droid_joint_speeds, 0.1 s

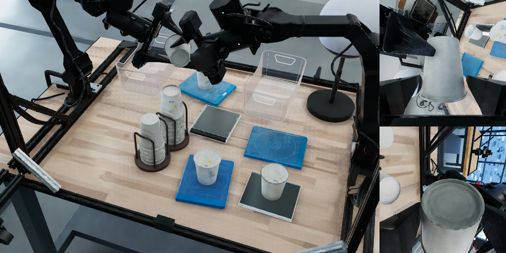R joints 14 103 100 -26 13 -85, -93 59 324, 1 88 -47, -4 47 88, 57. L joints -14 65 57 -12 -12 -115, -60 86 320, -2 -94 -34, -34 33 -88, 75. Camera -977 -293 917, 70 26 -66, 34 -94 0

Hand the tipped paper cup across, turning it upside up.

[0.00, 0.00, 0.00, 0.00, 0.00, 0.00, 0.32, 0.00, -0.01, -0.01, 0.02, 0.02, -0.01, 0.12]
